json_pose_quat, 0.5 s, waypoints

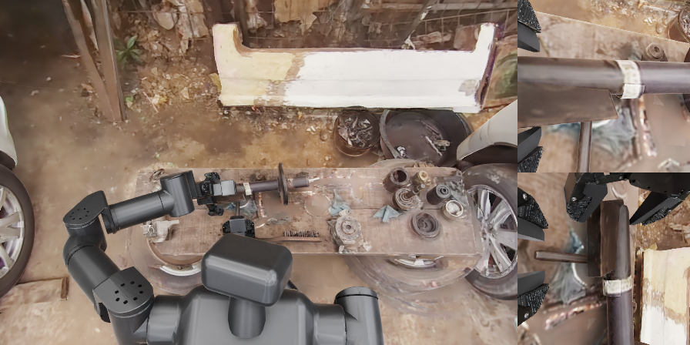R 362 62 48, 74 12 -67, 16 -99 0, 36. L 470 132 40, 32 -30 -90, -94 -19 -28, 82. Camera -33 -8 1317, 43 0 -90, 5 -100 2
{"right": {"position": [0.362, 0.062, 0.048], "rotation": [0.035, -0.910, -0.071, -0.408], "gripper": 0.036}, "left": {"position": [0.470, 0.132, 0.040], "rotation": [0.008, 0.737, -0.638, 0.226], "gripper": 0.082}}

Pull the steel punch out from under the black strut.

{"right": {"position": [0.366, 0.063, 0.043], "rotation": [0.036, -0.909, -0.071, -0.409]}, "left": {"position": [0.471, 0.130, 0.037], "rotation": [0.007, 0.737, -0.637, 0.226], "gripper": 0.030}}
